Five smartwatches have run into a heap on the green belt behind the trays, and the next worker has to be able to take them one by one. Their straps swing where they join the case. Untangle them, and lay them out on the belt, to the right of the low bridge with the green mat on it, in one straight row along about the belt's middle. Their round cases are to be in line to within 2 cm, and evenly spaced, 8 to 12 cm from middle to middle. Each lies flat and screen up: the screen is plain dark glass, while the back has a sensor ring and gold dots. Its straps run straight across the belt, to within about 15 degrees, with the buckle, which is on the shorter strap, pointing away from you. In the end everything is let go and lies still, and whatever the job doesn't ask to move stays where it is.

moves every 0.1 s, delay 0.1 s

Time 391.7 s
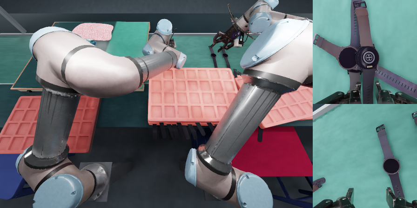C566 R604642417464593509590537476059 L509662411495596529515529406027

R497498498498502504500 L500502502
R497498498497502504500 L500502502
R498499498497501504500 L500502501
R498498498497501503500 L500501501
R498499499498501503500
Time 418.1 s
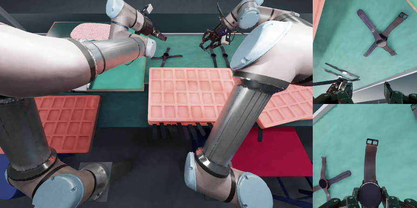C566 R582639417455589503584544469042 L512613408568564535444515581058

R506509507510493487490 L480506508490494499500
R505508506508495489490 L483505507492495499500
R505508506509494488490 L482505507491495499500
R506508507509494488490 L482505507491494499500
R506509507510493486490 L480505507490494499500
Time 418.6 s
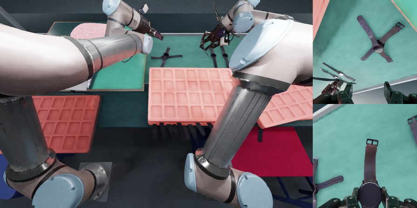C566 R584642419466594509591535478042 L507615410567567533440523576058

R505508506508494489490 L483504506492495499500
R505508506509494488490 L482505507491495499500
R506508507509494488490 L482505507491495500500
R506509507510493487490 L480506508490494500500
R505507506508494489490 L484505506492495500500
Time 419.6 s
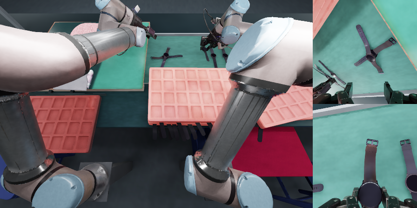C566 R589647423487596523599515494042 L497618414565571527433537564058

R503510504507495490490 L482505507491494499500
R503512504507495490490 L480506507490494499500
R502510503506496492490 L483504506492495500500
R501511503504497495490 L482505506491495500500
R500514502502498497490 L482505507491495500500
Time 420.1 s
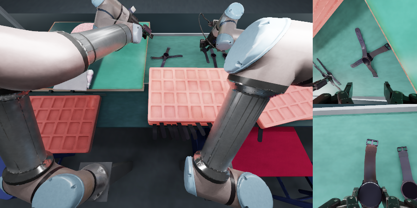C566 R591650425497595531600503500042 L491619416564573524429543556058

R500516501 L480505508490494499500
R499514501 L484504507492495499500
R499514500 L483504507491495499500
R498515500 L483505506492495499500
R498515500 L482505506491495499500
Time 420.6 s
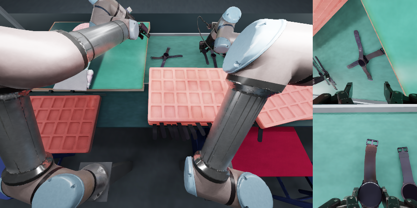C566 R591653425498594533600501501042 L486621418563575520427549548058

R498515499 L483505506492495500500
R498514499 L484504506492495500500
R498513499 L485504506492495500500
R498512499 L486504506493495500500
R498511499 L487504505494496499500
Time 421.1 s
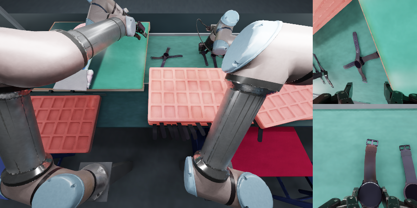C566 R591657425499594533600501501042 L482622420562576517425552540058

R498511499 L488503505494496499500
R498510499 L489503504495497499500
R498509499 L491502503496497500500
R498508499 L492502503496498500500
R498508499 L493502503496498500500
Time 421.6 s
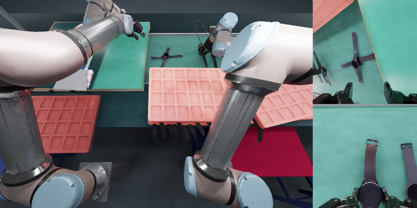C566 R591659425499594533600501501042 L478623421562577515424555534058

R498507499 L493502503497498500500
R498507499 L494502503497498500500
R498507499 L494501502497498500500
R498506499 L494501502497498500500
R498506499 L495501502
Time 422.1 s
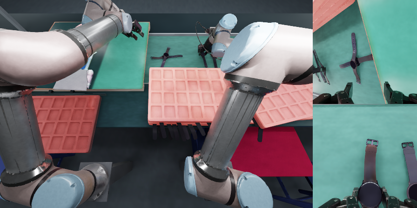C566 R591661426499594533600501501042 L476624422562577514423556531058

R498506499 L495501502
R498506499 L496501502498499499500
R498506499 L496501502
R498505499 L496501502498499499500
R498505499 L496501502
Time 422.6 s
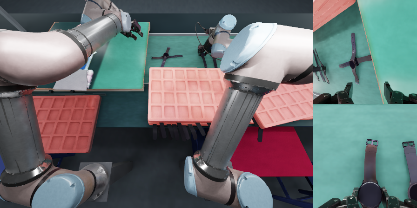C566 R591662426499594533600501501042 L475624422562577513423557528058

R498505499 L496501502498498500500
R498505499 L496501502
R498505499 L495501502498498500500
R498504499 L495501502
R498502500 L496501501
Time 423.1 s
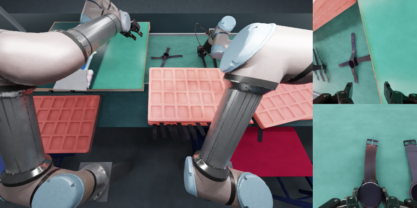C566 R591663425498595533600501501042 L474624422562577512423558526058

R499501500 L497501501
hold
hold
hold
R499499500500500500517
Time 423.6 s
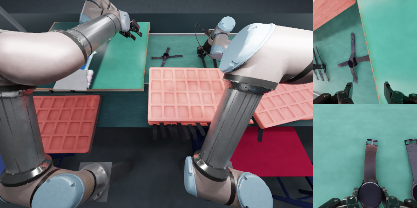C566 R591664425498595532600501501042 L473625423562577512423558525058

R500499500500500500517
R500494499500500500517
R500489498500500500517
R500484497500500500517
R500480497
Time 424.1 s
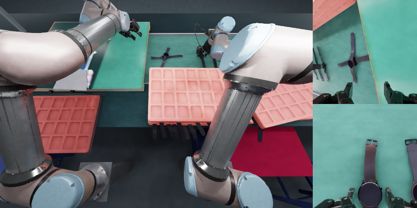C566 R591663425498595532600501501057 L473625423562577512423558525058

R500478496
R501477496
R501477496
R501477496
R501482497
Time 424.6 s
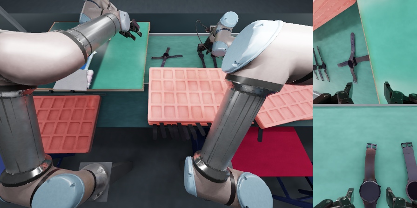C566 R591658424498595532600501502059 L473625423562577512423558525058

R501487498
R501492499
R501495499
R502497500
hold
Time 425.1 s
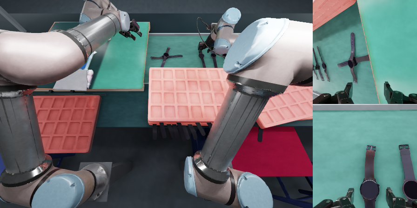C566 R591653423498595532600501501059 L473625423562577512423558525058

hold
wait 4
R494501502500501501500
R480500506497502502500
R458499512494505503500
R431498516490507504500
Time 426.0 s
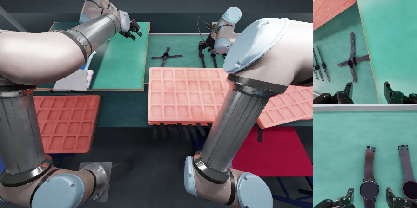C566 R590653424498595532600502501059 L473625423562577512423558525058

R406495517486510505500
R384492514483512504500
R369489507481513503500
R395491502485510502500
R392489495485511500500
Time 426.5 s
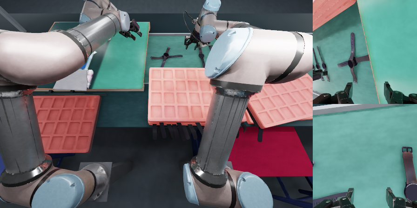C566 R566651429496598521599506491059 L473625423562577512423558525058

R394488487485511499500
R394487482486511498500
R402487479487510497500
R423489480490507497500
R448493485493505498500
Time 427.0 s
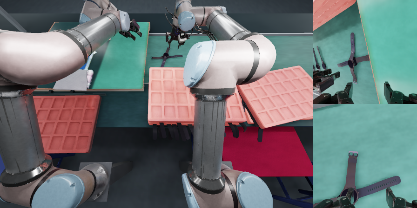C566 R531647425498600504598503479059 L473625423562577512423558525058

R470496490496503498500
R484499494
R492500497
R496501498
R498501499
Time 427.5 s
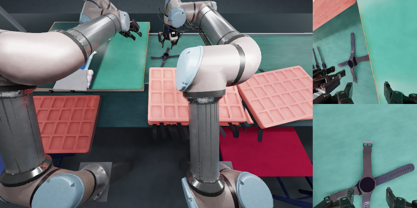C566 R521645423500600500597500475059 L473625423562577512423558525058

hold
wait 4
R500505500
R500511499500501500500
R500516499
R499520498500502500500
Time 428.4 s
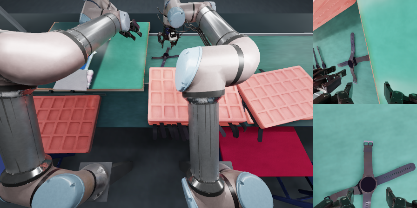C566 R521646422501600500597499475059 L473625423562577512423558525058

R499517499
R499517499
R499516499
R500515499
R500515499
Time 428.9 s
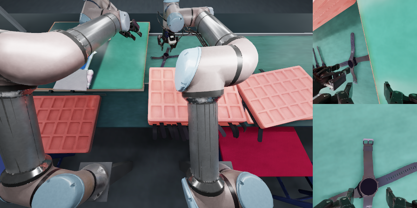C566 R520651422501600500596499473059 L473625423562577512423558525058

R500514499
R500514499
R500513499
R500512500
R500511500
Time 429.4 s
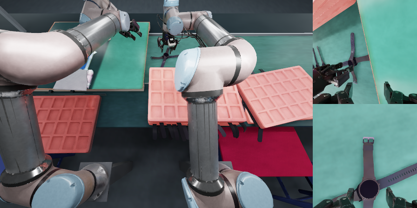C566 R520655422501600500596499473059 L473625423562577512423558525058

R500510500
R500509500
R500508499
R500508499
R500506499
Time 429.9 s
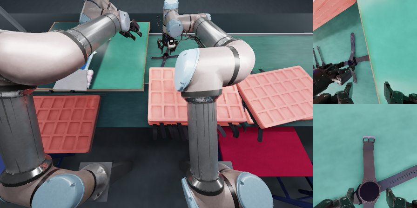C566 R520658422501600500596499473059 L473625423562577512423558525058

R500506499
R500505500
R500505500
R500505500
R500505500
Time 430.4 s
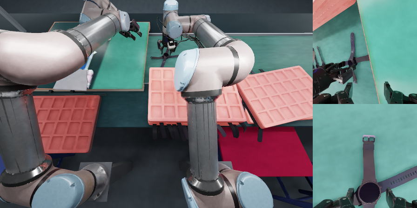C566 R520659422501600500596499473059 L473625423562577512423558525058

R500505500
R500505499
R500506499
R500506499
R500506499
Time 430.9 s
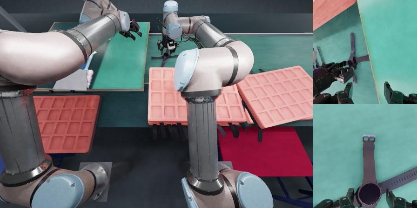C566 R520660422501600500596499473059 L473625423562577512423558525058

R500505499
R500504500
R500503500
R500502500
hold
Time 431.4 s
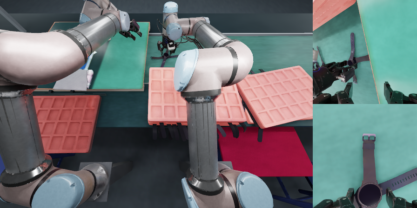C566 R520662422501600500596499473059 L473625423562577512423558525058

hold
hold
hold
R500500500500501500460
R500500500500501500460
R500500500500501500460
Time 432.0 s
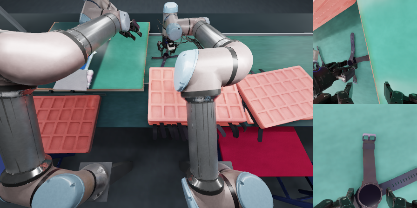C566 R520662422501600500596499473059 L473625423562577512423558525058

R500499500
R500499500500500500460
R500499499500500500460
R500499499500500500460
R500500499500500500460
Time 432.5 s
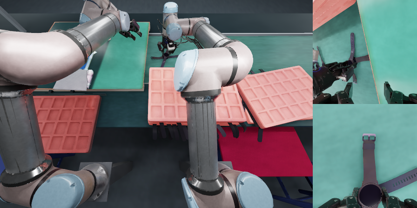C566 R520662422501600500596499472042 L473625423562577512423558525058

R500494500
R500487500
R500487500
R500481501
R500478501
R500481501
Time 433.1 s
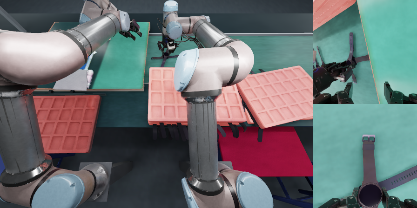C566 R520660421501600499596499472042 L473625423562577512423558525058

R500479501
R500478501
R500481502
R500479502
R500477502
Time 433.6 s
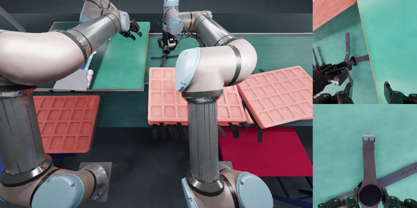C566 R520655421501600499596499472042 L473625423562577512423558525058

R500480501
R500485501
R500490501
R500493501
R500495501
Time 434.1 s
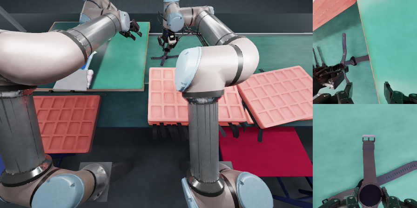C566 R520650421501600499596499472042 L473625423562577512423558525058

R500496501
R500498501
hold
hold
hold
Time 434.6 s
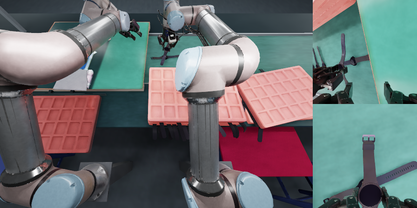C566 R520649422501600500596499472042 L473625423562577512423558525058

hold
R510501502500498500490
R537502505500493500490
R573503509499487499490
R609503509499481498490
R631504507498477497490
R607503504499481497490
R603503500499482497490
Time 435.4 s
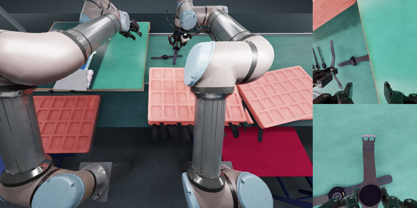C566 R543649425502600500599498486042 L473625423562577512423558525058

R580503497499486498490
R557502497499490499490
R537502497499493499490
R520501498499496499490
R510501499
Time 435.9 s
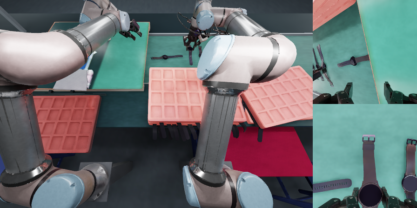C566 R565650425504600499600496500042 L473625423562577512423558525058

R505501499
R502501499
hold
hold
hold
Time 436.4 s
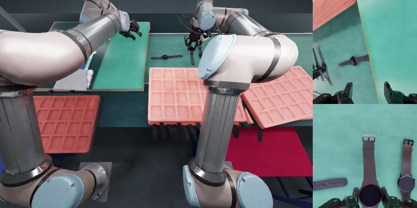C566 R567650424505600499600495502042 L473625423562577512423558525058

R500502500 L505503499500504502500
R500504500 L511505499501507505500
R500504500 L511505499502508505500
R500505500 L514509499502510506500
R500507500 L516510499503512507500
R499506500 L514509499503510506500
R499507500 L516510499503511506500
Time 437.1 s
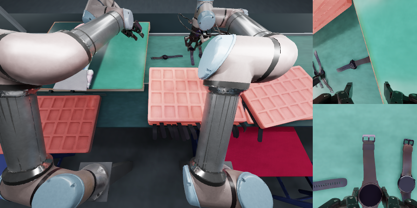C566 R567651424505600499600495502042 L476626422559580508422554533058

R499507500 L517511499503512507500
R499506499 L514510499503510506500
R499507499 L516510499503511507500
R499507499 L517511499503512507500
R500506500 L514509499503510506500
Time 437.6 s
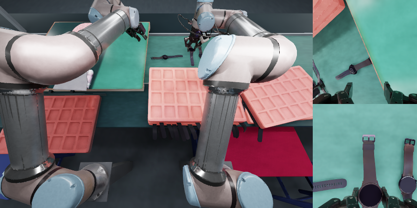C566 R567652424505600499600495502042 L481628422554584504423547543058

R500507500 L515510499503511507500
R500507500 L517511499503512507500
R499507500 L514509499503510506500
R499507499 L516510499503511506500
R499507499 L517510499503511507500
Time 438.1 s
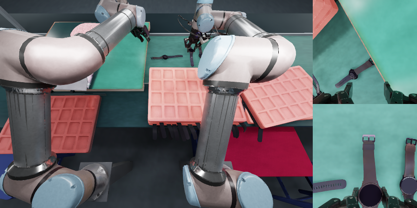C566 R567653424505600499600495502042 L486631422549587501426541553058

R499506499 L514509500503510506500
R499507500 L515510499503511507500
R499507500 L516511499503512507500
R500507500 L514509499503510506500
R500507500 L515510499503511507500
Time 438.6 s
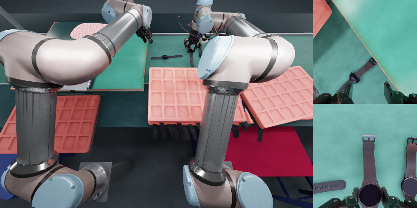C566 R567655424505600499600495502042 L490633421543590499430534563058

R500507499 L517511499503512507500
R499506499 L514509500503510506500
R499507499 L516510499503511507500
R499507499 L517511499503512507500
R499507500 L514509499503510506500
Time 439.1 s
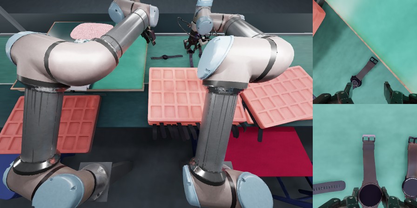C566 R567656424505600499600495502042 L495635421537593497435527571058

R499507500 L515510499503511507500
R499507500 L516511499503512507500
R500506500 L514509500503510506500
R500507499 L515510500503511506500
R500507499 L517511500503511507500
